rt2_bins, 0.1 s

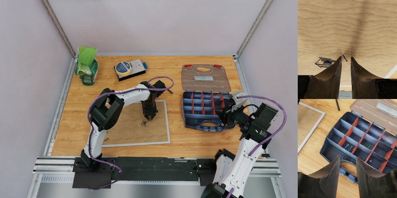R 208 -291 225, 79 47 -40, 51 -86 1, 29. L 258 30 22, 2 1 -100, 14 -99 -1, 13. Camera -155 14 969, 49 2 -87, 1 -100 -2

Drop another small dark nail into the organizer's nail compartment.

0 128 128 128 128 128 128 169 128 128 128 128 128 128 243
